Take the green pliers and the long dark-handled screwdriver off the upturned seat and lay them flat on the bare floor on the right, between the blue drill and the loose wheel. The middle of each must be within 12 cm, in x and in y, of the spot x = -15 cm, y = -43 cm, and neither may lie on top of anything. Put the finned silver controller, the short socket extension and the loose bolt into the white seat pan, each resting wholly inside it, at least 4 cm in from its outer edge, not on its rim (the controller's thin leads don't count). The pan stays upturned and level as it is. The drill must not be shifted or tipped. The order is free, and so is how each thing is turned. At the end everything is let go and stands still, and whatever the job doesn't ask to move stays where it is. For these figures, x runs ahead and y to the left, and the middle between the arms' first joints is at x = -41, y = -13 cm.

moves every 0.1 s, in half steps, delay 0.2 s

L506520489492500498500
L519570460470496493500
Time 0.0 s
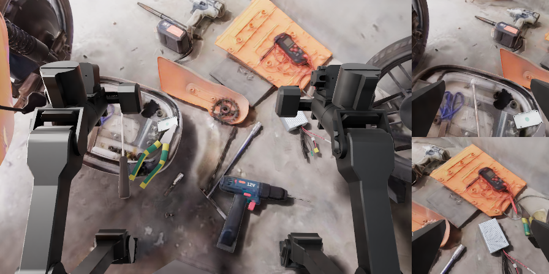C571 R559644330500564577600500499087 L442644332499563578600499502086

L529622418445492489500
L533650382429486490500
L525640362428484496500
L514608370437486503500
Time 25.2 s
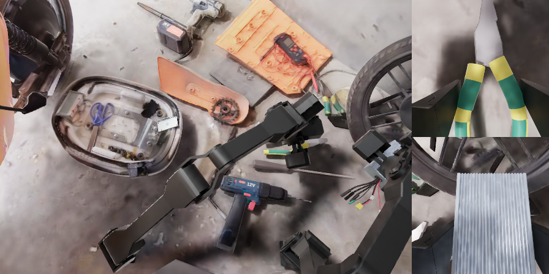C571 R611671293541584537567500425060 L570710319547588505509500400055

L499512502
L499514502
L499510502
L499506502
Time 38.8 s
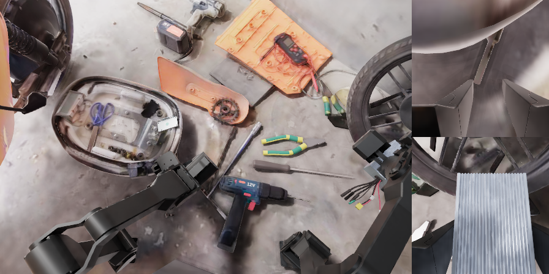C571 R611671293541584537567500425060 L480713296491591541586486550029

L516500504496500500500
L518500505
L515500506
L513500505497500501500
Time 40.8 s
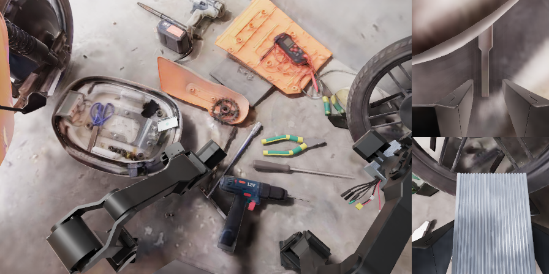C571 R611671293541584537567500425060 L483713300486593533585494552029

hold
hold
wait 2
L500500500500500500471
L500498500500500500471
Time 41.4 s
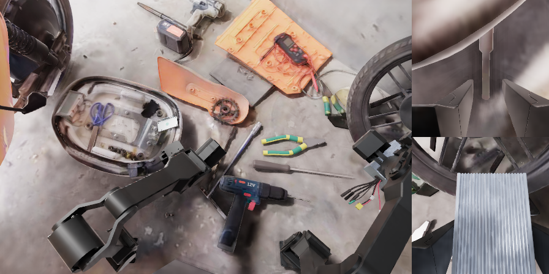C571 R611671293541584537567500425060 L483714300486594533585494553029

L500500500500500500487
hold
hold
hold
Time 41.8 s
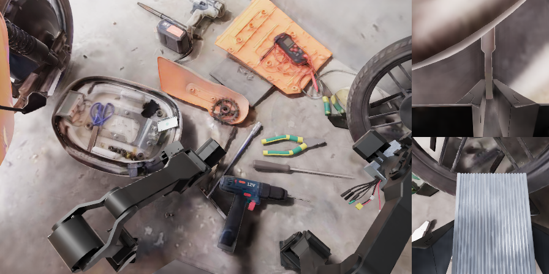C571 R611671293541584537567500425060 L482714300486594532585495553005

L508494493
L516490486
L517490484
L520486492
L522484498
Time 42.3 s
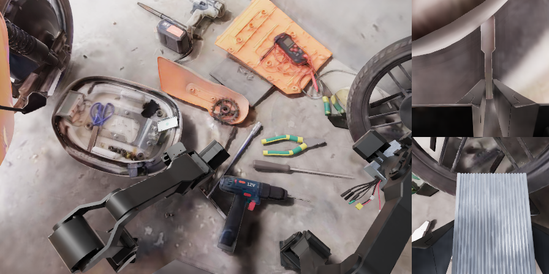C571 R611671293541584537567500425060 L485712299486594532585495552005

L521484500
L515482501500506500496
L511476501502512501496
L509476500502512501496
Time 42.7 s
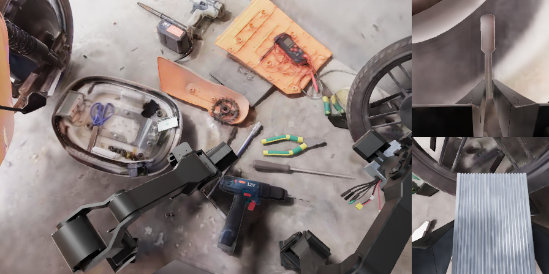C571 R611671293541584537567500425060 L489709298486594532585494552005

L504476500500514500496
L499472502500516500496
L497474501500516500496
L497474501500516500496
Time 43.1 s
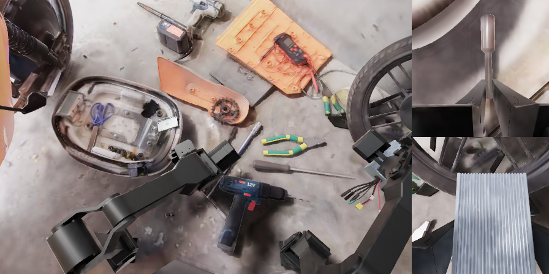C571 R611671293541584537567500425060 L490705298489593534589494544005

L496472500500518500496
L496474500500518500496
L496474500500518500496
L497472501500518500496
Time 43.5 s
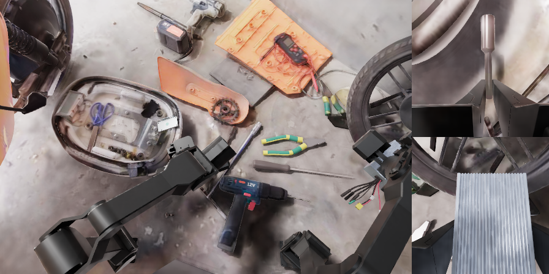C571 R611671293541584537567500425060 L489699298493593535594494533005

L497474501502518501496
L496476500502518501496
L496472500500518500496
L496474500500516500496
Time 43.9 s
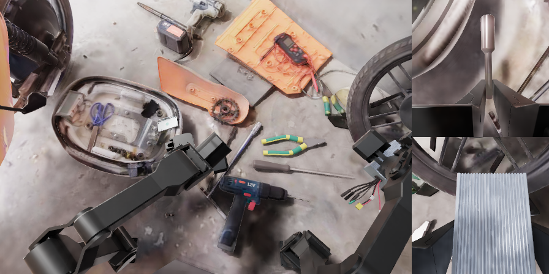C571 R611671293541584537567500425060 L489694298498593536598494521005

L497474501500518500496
L496472500500520500496
L496474500500518500496
L496474500502516501496
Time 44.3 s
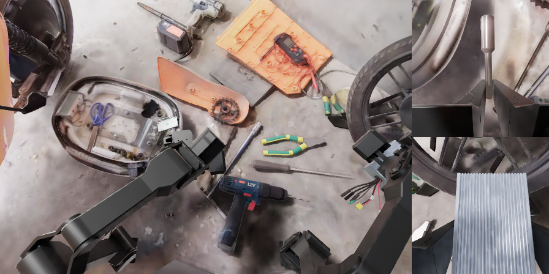C571 R611671293541584537567500425060 L488689299502593536599494509005

L496472500502518501496
L496474498500516500496
L497486501500510500496
L500496500
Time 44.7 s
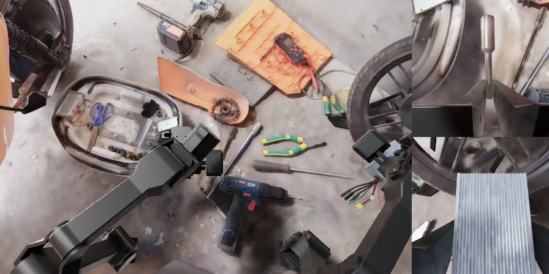C571 R611671293541584537567500425060 L487684299506593536600495497005

hold
hold
hold
hold
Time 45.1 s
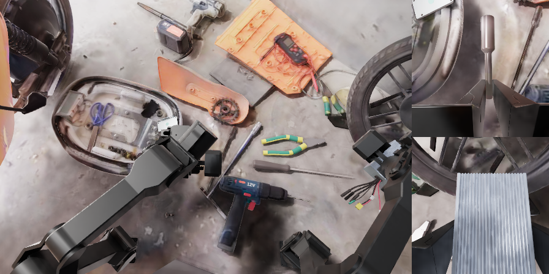C571 R611671293541584537567500425060 L487683299507593535600494494005

L494498511498492499496
L479494543497470501496
L456490583496442503496
L427490613496418503496
L396496629496404503496
L373504630499400502496
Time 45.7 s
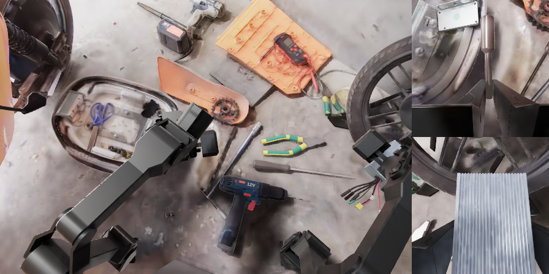C571 R611671293541584537567500425060 L481681310497594534598496521005

L357512617498400504496
L359516593500410504496
L378518565501430503496
L422514536501458503496
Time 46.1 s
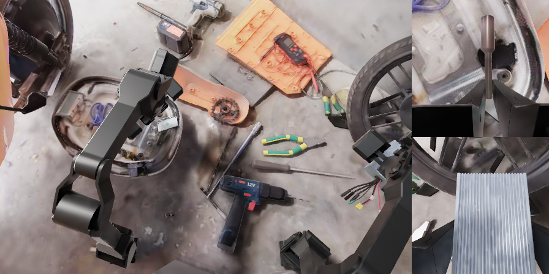C571 R611671293541584537567500425060 L455683334474594522562498578005

L468506513499484502496
L496500503
hold
hold
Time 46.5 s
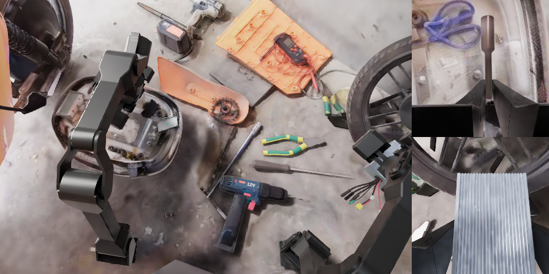C571 R611671293541584537567500425060 L442685340468594514540499592005

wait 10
L501510498
L501518498
L502520496
L502516496
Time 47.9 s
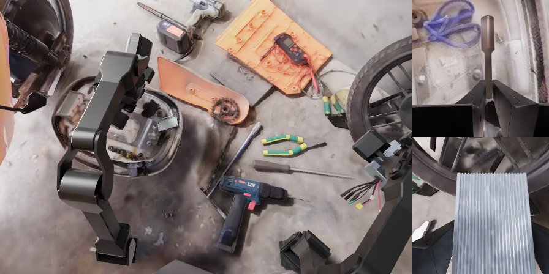C571 R611671293541584537567500425060 L442686340468594514540500592005

L501514498
L501512498
L501512498
L501510498
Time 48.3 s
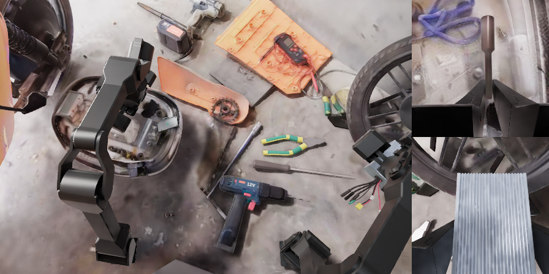C571 R611671293541584537567500425060 L442690340468594514540500592005

L501510498
L501508498
L501506498
L500506500
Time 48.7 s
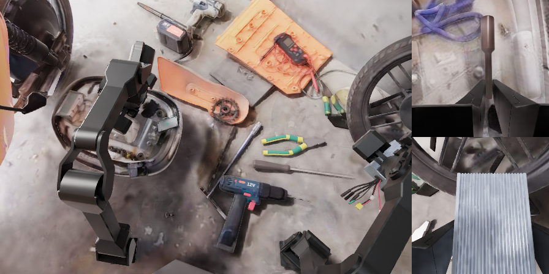C571 R611671293541584537567500425060 L442692339468594514540500592005

L500508500
L500508500
L500510500
L500510500
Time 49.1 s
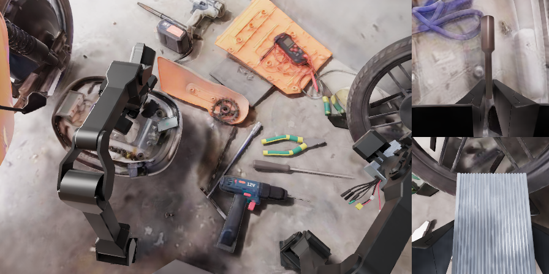C571 R611671293541584537567500425060 L442693339468594514540500592005

L500510500
L500510500
L498510499
L499506497
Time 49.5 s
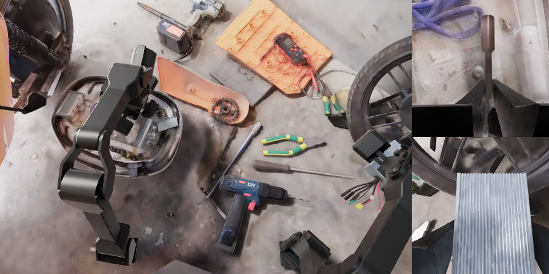C571 R611671293541584537567500425060 L443695339468593515540499592005

L499504497
hold
hold
hold
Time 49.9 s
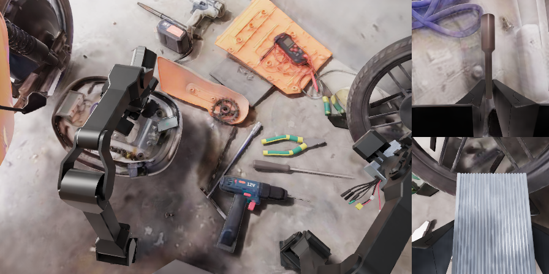C571 R611671293541584537567500425060 L443696339468593515540499591005

L498500499498498499515
L498498499498498499515
L502494501500500500514
L502492501
L502488501
L500482500
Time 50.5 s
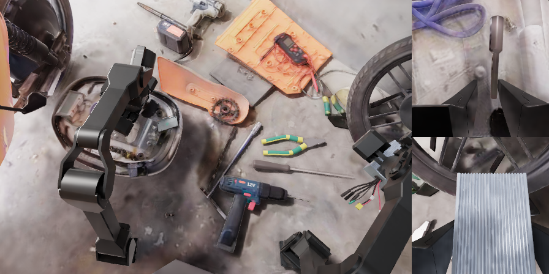C571 R611671293541584537567500425060 L442695339468594514540500592020

L499474497500494500500
L498470495503488499500
L497470492503480499500
L497472489500476500500
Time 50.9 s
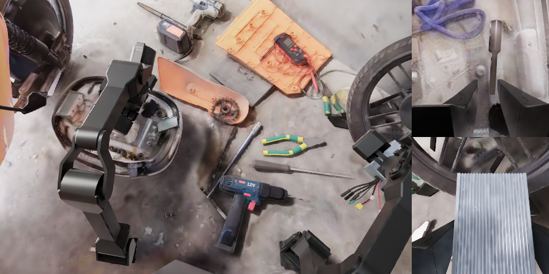C571 R611671293541584537567500425060 L442692338467594513537500593019

L499482493500484500500
L499492497
hold
hold
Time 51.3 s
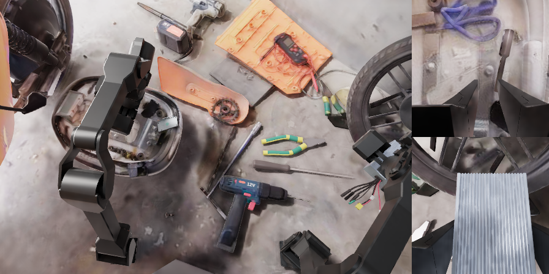C571 R611671293541584537567500425060 L442688337466594508525500597019

hold
L511496492501500498500
L536492469504498493500
L567490436505496487500
L591488403506494480500
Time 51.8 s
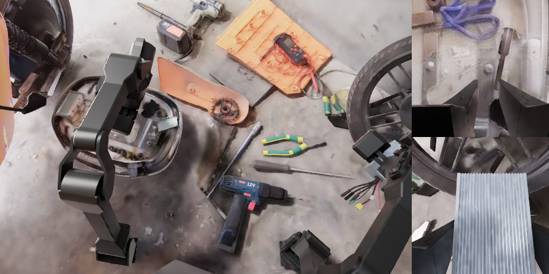C571 R611671293541584537567500425060 L443687335466594509525499597019

L598490373504492475500
L593498348501488471500
L578510331499488472500
L555520326493486474500
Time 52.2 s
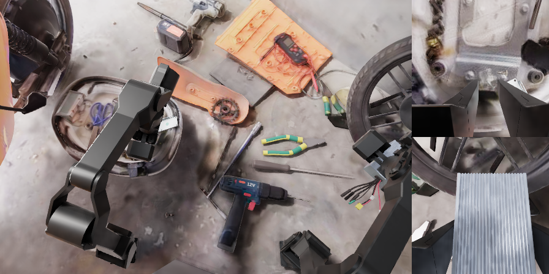C571 R611671293541584537567500425060 L461685315479597512520493598019

L533530334491488475500
L515536352489488478500
L501538378488490485500
L493532410489492490500
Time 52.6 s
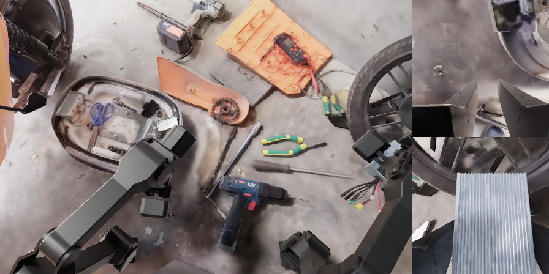C571 R611671293541584537567500425060 L471688285494600507511493599019

L492522446494494495500
L498508478
hold
hold
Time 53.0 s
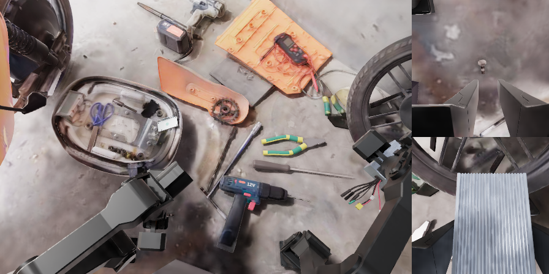C571 R611671293541584537567500425060 L470694265501600501505499600019

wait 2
L502510501500500500510
L502524501500500500510
L501522498499500502505
L501522498
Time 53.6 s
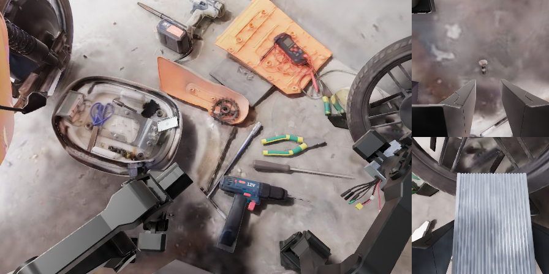C571 R611671293541584537567500425060 L470695265502600501504499600027

L501526498
L501522498
L500520500
L500522500
